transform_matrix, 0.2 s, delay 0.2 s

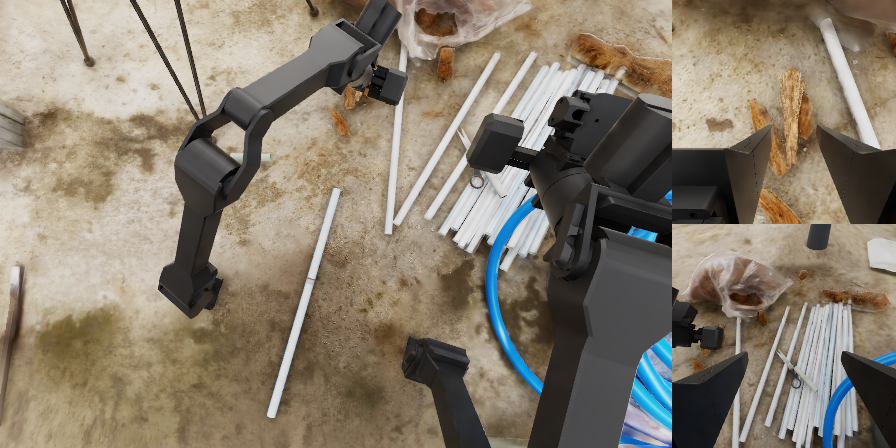R 353 -232 298, 78 0 -63, 0 -100 0, 86. L 520 39 56, 46 -6 -89, -11 -99 1, 40. Camera 100 -32 707, 16 6 -99, 28 -96 -1
right matrix: 0.630 0.000 0.777 0.353 0.001 -1.000 -0.001 -0.232 0.777 0.001 -0.630 0.298; gripper: 0.086
left matrix: 0.881 -0.106 0.462 0.520 -0.090 -0.994 -0.056 0.039 0.465 0.008 -0.885 0.056; gripper: 0.040

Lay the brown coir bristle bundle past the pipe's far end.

right matrix: 0.629 0.000 0.777 0.353 0.001 -1.000 0.000 -0.232 0.777 0.001 -0.629 0.298
left matrix: 0.878 -0.107 0.467 0.534 -0.093 -0.994 -0.054 0.037 0.470 0.004 -0.883 0.030
